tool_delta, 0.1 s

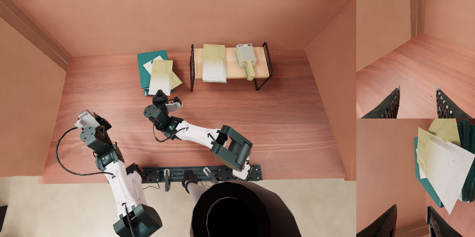R -103 710 358, -13 28 95, 0 96 -28, 31. L -400 677 230, -58 28 77, 80 0 60, 39. Camera 900, -2 95 31, 100 2 0

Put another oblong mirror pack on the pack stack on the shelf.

R465509496507503495501 L500500500500500500501
